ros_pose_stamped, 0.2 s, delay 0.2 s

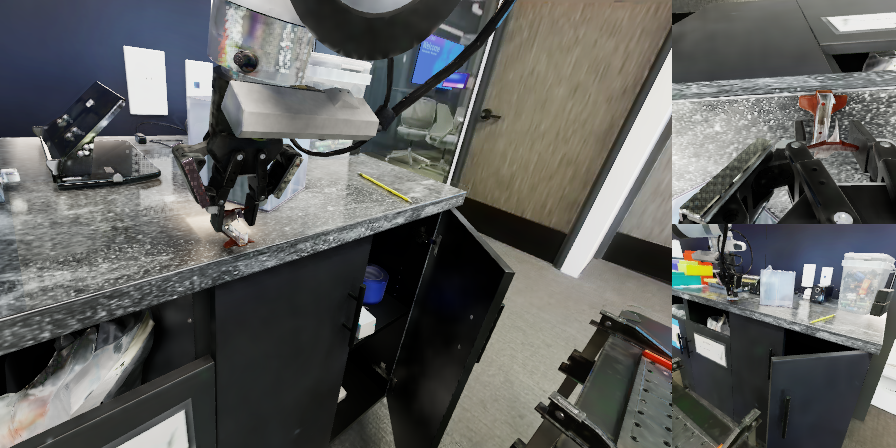R 681 354 44, 22 2 -98, -3 100 1, 38. Camera 337 503 218, 67 -62 -42, -62 -77 14
pose: {position: {x: 0.6809, y: 0.3537, z: 0.0437}, orientation: {x: -0.012, y: 0.994, z: 0.008, w: 0.109}}
gripper: {position: 0.0376}

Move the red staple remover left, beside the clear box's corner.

pose: {position: {x: 0.6966, y: 0.3567, z: 0.0303}, orientation: {x: 0.001, y: 0.992, z: 0.000, w: 0.129}}
gripper: {position: 0.0004}
